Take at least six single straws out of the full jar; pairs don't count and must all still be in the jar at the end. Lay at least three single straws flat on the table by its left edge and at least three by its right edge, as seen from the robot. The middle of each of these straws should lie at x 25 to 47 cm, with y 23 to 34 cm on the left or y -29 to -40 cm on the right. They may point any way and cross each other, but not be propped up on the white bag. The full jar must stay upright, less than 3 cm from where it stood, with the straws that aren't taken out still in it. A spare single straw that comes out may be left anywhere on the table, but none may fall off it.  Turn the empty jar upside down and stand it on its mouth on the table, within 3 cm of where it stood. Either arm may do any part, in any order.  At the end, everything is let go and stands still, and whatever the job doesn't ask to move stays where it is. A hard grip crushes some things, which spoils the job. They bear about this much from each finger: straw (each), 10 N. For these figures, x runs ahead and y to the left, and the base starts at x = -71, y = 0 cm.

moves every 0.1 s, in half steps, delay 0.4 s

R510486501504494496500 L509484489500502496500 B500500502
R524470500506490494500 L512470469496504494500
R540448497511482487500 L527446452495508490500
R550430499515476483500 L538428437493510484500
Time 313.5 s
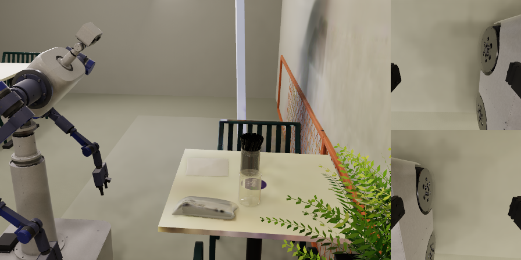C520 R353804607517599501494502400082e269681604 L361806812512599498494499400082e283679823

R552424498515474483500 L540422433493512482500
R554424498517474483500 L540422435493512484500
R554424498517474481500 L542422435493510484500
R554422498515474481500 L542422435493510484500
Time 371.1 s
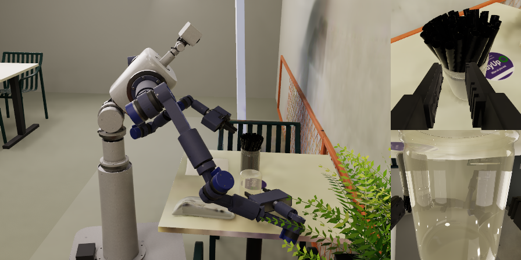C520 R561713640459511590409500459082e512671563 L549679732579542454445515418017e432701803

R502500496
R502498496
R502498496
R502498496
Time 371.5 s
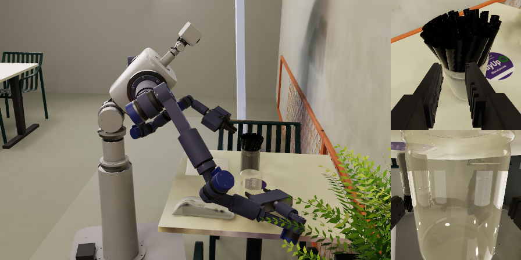C520 R561712639459511590409499459082e513670563 L549679732579542454445515418017e432701803

hold
hold
hold
hold
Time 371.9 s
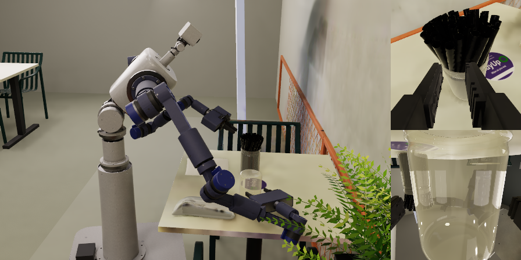C520 R562712639459511590409499459082e513670563 L549679732579542454445515418017e432701803

hold
L511506495
L521512492
L523512493500500502500
L523512491
L523512491
L523512491
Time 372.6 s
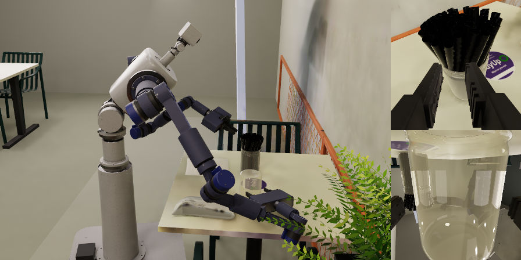C520 R562712638459511590409499459082e513670563 L550680731578542455445515418017e432701802

L523512493
L521510490
L522510488
L520510486
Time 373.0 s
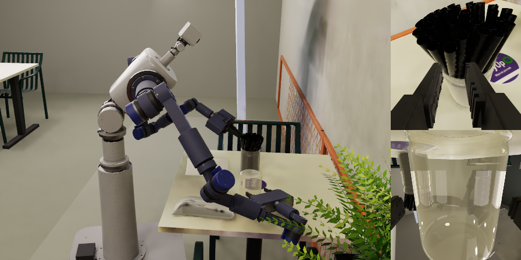C520 R562712638459511590409500459082e513670563 L554683729578543455444515418017e436701801

L511504493498502500492
L504500498498502500492
L502500500500500500495
hold
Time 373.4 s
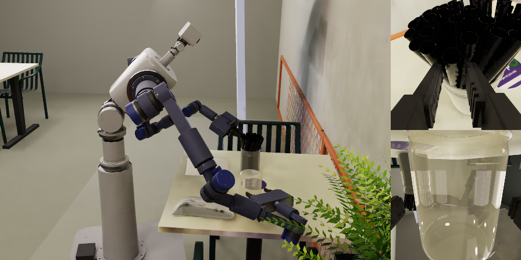C520 R562712638459511590409500459082e513670563 L559686727578543454444515418017e439701800

hold
hold
R506490485 L496486502
R512478471 L492470503
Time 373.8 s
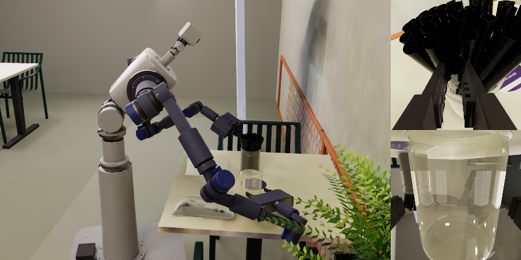C520 R562712638459511590409500459082e513670563 L560686726578542453444513418010e440701800

R525458447 L486448502
R533446429 L480432502
R529426441506500485467 L478424501
R519410458514498469467 L480424502
R509404479514496465460 L479426504
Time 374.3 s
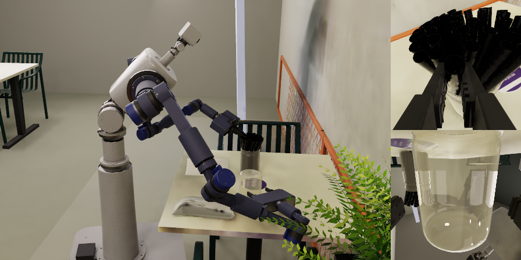C520 R563709634458511590409500458082e514668561 L559682727578543454444513418009e442700799

R503402494514496465462 L479426504
R492404515516496466474 L480424502
R484406530516496466489 L480424502
R476414545514494465500 L480422502
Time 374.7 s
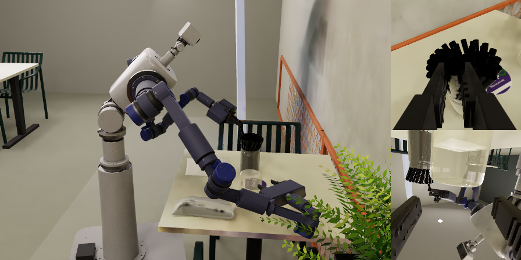C520 R568692623459511590411515458049e515661555 L554667727578543454444513418009e448699794

R473420555514494465500 L480422502
R484456534530492439500 L488454501
R495490507541488410500 L496486500
R498502498542488406500
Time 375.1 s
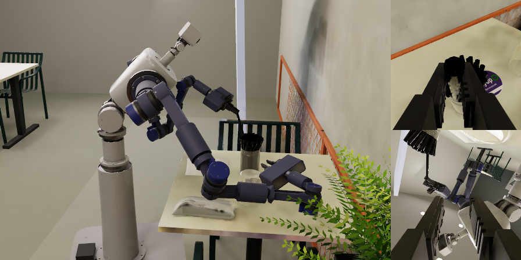C520 R567672628459511590420542458019e512658548 L550651728578543454444513418009e458696787

R500500500543488407500
R500502502524494449500
R500502502505500491500
hold
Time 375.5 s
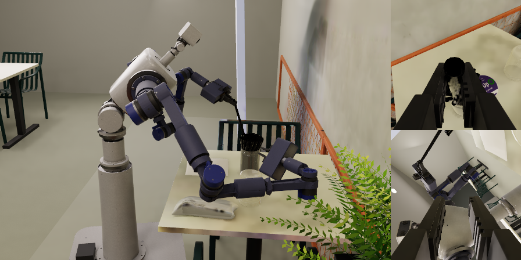C520 R564663633459512590458585470018e510660548 L547643728578542453444514419009e465693782

hold
hold
hold
L508512501503500504500e510498501
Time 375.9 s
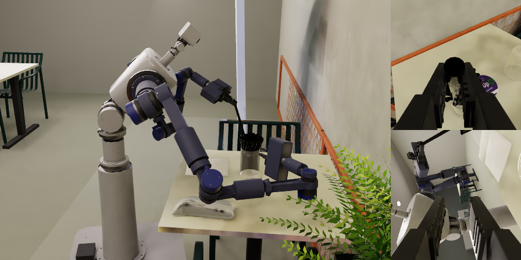C520 R564664633459511591488598483018e510663550 L547643728578542453444514418009e465693782

L528546503512498516500e533490510
L549580512523494529500e562478520
L565602532531492542500e585466526
L571604559534488548500e599454530
L565588580532482552500e601444532
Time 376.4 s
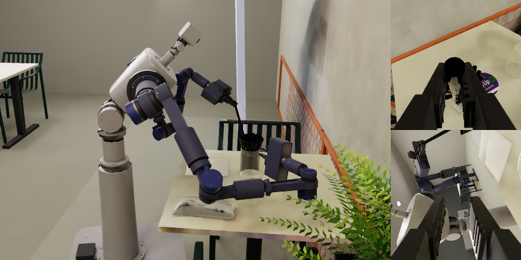C520 R564664633459511591488598483018e510664550 L549646728577546455444514418009e467692783

L553564591530480552500e595438532
L538538589525482545500e581440528
L523516573516484534500e562450524
L513504544510490521500e537468514
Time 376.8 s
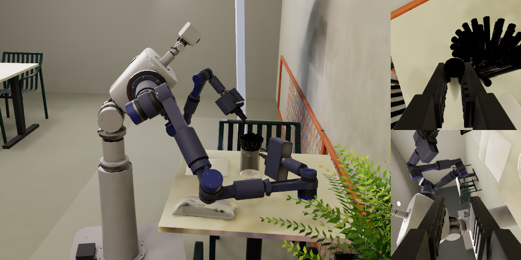C520 R564664633459511591488598483018e510664550 L562667737559576474446513417009e483685788

L506500517503496506500e516486504
hold
hold
hold
